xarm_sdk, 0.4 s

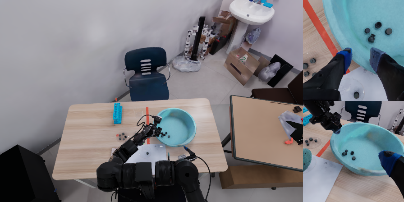R 171 -172 225, 95 27 -18, 30 -95 12, 94. L 355 -66 124, 41 -26 -88, -51 -86 2, 24. Camera -147 -27 1238, 56 -1 -83, -5 -100 -2
right.set_servo_cartesian([171.0, -171.7, 224.7, 147.4, -77.7, 49.3])
right.set_gripper_position(850)
left.set_servo_cartesian([355.1, -66.1, 124.0, 178.6, -28.9, -29.9])
left.set_gripper_position(216)

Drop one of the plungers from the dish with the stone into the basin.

left.set_servo_cartesian([346.4, 20.7, 110.5, 178.4, -24.6, -6.9])
left.set_gripper_position(207)
